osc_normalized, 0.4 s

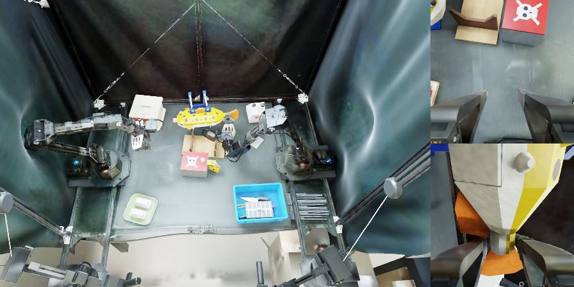R 225 -133 130, 100 3 2, -2 1 100, 29. L 48 244 160, 2 -46 -89, -100 -4 0, 40. Camera -690 -14 1340, 53 -3 -85, -4 -100 1

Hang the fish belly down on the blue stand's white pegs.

[0.024, 0.007, 0.003, 0.006, 0.002, -0.007, 1.00, 0.000, 0.000, 0.000, 0.000, 0.000, 0.000, -0.31]
